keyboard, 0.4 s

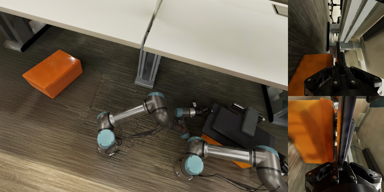R 1115 1103 314, -39 -1 92, 0 -100 -1, 16. L 724 1098 610, 100 -2 5, -2 -100 -1, 17. Camera 1289, 10 83 55, 99 -12 0

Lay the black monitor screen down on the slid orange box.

R> a1 f5 x16 L> f6 e1 x17
